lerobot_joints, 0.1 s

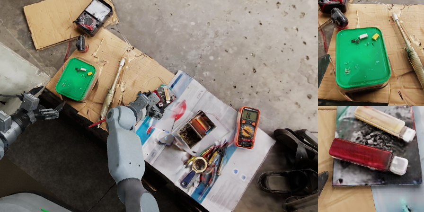R joints -31 88 -28 40 78 -4 48, 581 -108 7, 51 -23 -83, -41 -91 0, 101. L joints 93 -70 -26 -115 -18 27 -5, 418 224 232, 81 -10 -58, -13 -99 0, 101. Camera 361 -217 1198, 17 8 -98, 41 -91 0
{"right_j1.pos": -30.6, "right_j2.pos": 87.7, "right_j3.pos": -28.5, "right_j4.pos": 39.6, "right_j5.pos": 77.6, "right_j6.pos": -3.9, "right_j7.pos": 48.3, "right_grip.pos": 99, "left_j1.pos": 93.0, "left_j2.pos": -69.7, "left_j3.pos": -26.4, "left_j4.pos": -115.2, "left_j5.pos": -18.0, "left_j6.pos": 27.2, "left_j7.pos": -5.2, "left_grip.pos": 100}

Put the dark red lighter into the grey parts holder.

{"right_j1.pos": -31.0, "right_j2.pos": 86.1, "right_j3.pos": -28.2, "right_j4.pos": 43.7, "right_j5.pos": 78.0, "right_j6.pos": -5.1, "right_j7.pos": 50.6, "right_grip.pos": 97, "left_j1.pos": 93.0, "left_j2.pos": -69.7, "left_j3.pos": -26.4, "left_j4.pos": -115.2, "left_j5.pos": -18.0, "left_j6.pos": 27.2, "left_j7.pos": -5.2, "left_grip.pos": 100}
